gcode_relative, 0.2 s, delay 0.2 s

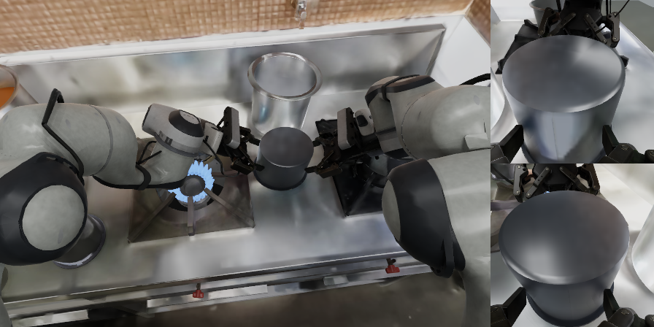R 601 -202 89, 16 77 -62, 98 -21 0, 87. L 614 -69 90, -4 -83 -55, -100 2 3, 88. Camera 124 10 855, 52 -3 -85, -6 -100 0

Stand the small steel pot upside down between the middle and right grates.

T1 G91 G1 X0.7 Y-7.3 Z-5.8 A-0.9 B0.0 C-0.4 S87.4
T2 G91 G1 X2.3 Y7.1 Z-5.6 A0.7 B-0.1 C0.5 S87.8
